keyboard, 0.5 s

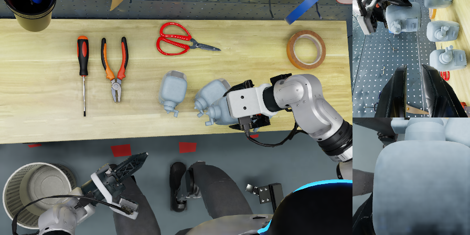R 250 726 89, -48 87 -12, -21 2 98, 60. L 65 730 -8, 80 0 59, -1 100 0, 16. Camera 876, 18 98 10, 98 -18 0

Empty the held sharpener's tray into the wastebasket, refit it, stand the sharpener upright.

R> a35 r2 s4 q12 x40 L> d36 f3 w27 x1
